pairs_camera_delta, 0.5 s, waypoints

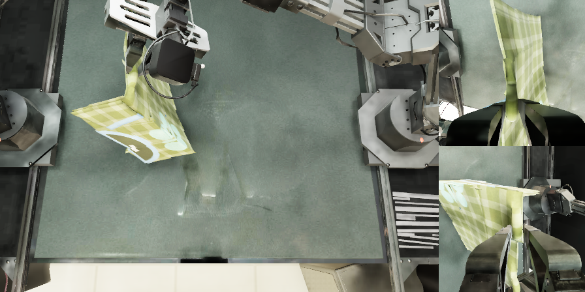R -135 -124 566, -55 50 67, -82 -17 -54, 10. L -163 -242 642, -16 52 84, 97 -6 22, 12. Camera 862, 0 -28 -96

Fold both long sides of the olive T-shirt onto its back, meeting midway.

R: position x=+0 y=+0 z=+1 rotation rx=+0.0 ry=+0.1 rz=+0.0 grip=-10 | L: position x=+0 y=+0 z=+0 grip=-12
